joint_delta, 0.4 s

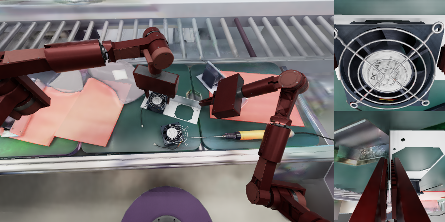R joints 151 -93 -78 -94 34 113 117, 586 -157 52, 21 61 -76, -94 33 0, 2. L joints -27 91 6 -70 -90 84 -52, 618 38 41, 1 0 -100, -33 -94 0, 92. Base. Head 0 62. Camera 259 1 584, 48 0 -88, 0 -100 0

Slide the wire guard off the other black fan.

R500500500500500500500498 L476500481497481526498500 B500500500 E500500
